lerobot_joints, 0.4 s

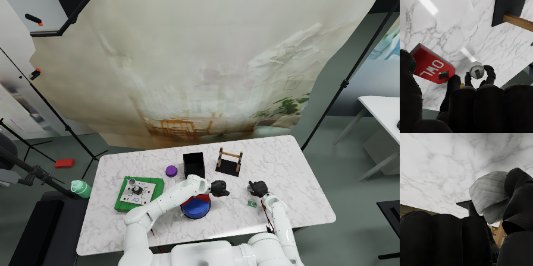R joints -110 -59 102 -92 -74 -24 -3, 415 -372 57, 29 43 -85, -96 15 -25, 43, tips -3 -108 204, -2 -166 202, -9 -122 125, 3 -126 100, 12 -120 79. L joints 41 -73 -19 -88 83 -41 -5, 383 -146 150, 6 -11 -99, 18 -98 12, 54, tips -36 104 222, -27 170 204, -22 124 120, -8 125 110, 5 126 101. Camera -46 -7 1296, 62 -4 -78, -10 -99 -3
{"right_j1.pos": -110.1, "right_j2.pos": -59.2, "right_j3.pos": 102.1, "right_j4.pos": -91.9, "right_j5.pos": -74.0, "right_j6.pos": -23.9, "right_j7.pos": -3.1, "right_grip.pos": 44, "right_thumb_x.pos": -3.3, "right_thumb_y.pos": -108.5, "right_thumb_z.pos": 203.9, "right_index_x.pos": -2.0, "right_index_y.pos": -165.6, "right_index_z.pos": 201.9, "right_middle_x.pos": -9.4, "right_middle_y.pos": -121.7, "right_middle_z.pos": 125.3, "right_ring_x.pos": 2.8, "right_ring_y.pos": -126.1, "right_ring_z.pos": 100.2, "right_little_x.pos": 11.7, "right_little_y.pos": -120.5, "right_little_z.pos": 79.1, "left_j1.pos": 40.6, "left_j2.pos": -72.6, "left_j3.pos": -19.0, "left_j4.pos": -88.3, "left_j5.pos": 83.4, "left_j6.pos": -41.3, "left_j7.pos": -4.7, "left_grip.pos": 58, "left_thumb_x.pos": -36.3, "left_thumb_y.pos": 104.3, "left_thumb_z.pos": 221.7, "left_index_x.pos": -27.5, "left_index_y.pos": 169.8, "left_index_z.pos": 204.1, "left_middle_x.pos": -22.1, "left_middle_y.pos": 124.4, "left_middle_z.pos": 120.2, "left_ring_x.pos": -8.0, "left_ring_y.pos": 125.4, "left_ring_z.pos": 110.4, "left_little_x.pos": 4.6, "left_little_y.pos": 126.0, "left_little_z.pos": 101.5}

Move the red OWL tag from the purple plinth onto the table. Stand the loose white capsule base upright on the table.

{"right_j1.pos": -109.8, "right_j2.pos": -64.2, "right_j3.pos": 103.9, "right_j4.pos": -92.9, "right_j5.pos": -67.0, "right_j6.pos": -21.3, "right_j7.pos": 2.5, "right_grip.pos": 30, "right_thumb_x.pos": -3.4, "right_thumb_y.pos": -108.4, "right_thumb_z.pos": 203.9, "right_index_x.pos": -2.1, "right_index_y.pos": -165.7, "right_index_z.pos": 201.9, "right_middle_x.pos": -9.4, "right_middle_y.pos": -121.7, "right_middle_z.pos": 125.3, "right_ring_x.pos": 2.8, "right_ring_y.pos": -126.1, "right_ring_z.pos": 100.2, "right_little_x.pos": 11.7, "right_little_y.pos": -120.5, "right_little_z.pos": 79.1, "left_j1.pos": 40.0, "left_j2.pos": -78.2, "left_j3.pos": -13.3, "left_j4.pos": -83.4, "left_j5.pos": 88.8, "left_j6.pos": -42.6, "left_j7.pos": 2.0, "left_grip.pos": 43, "left_thumb_x.pos": -36.6, "left_thumb_y.pos": 104.5, "left_thumb_z.pos": 221.7, "left_index_x.pos": -27.9, "left_index_y.pos": 170.2, "left_index_z.pos": 204.2, "left_middle_x.pos": -22.1, "left_middle_y.pos": 124.4, "left_middle_z.pos": 120.2, "left_ring_x.pos": -8.0, "left_ring_y.pos": 125.4, "left_ring_z.pos": 110.4, "left_little_x.pos": 4.6, "left_little_y.pos": 126.0, "left_little_z.pos": 101.5}
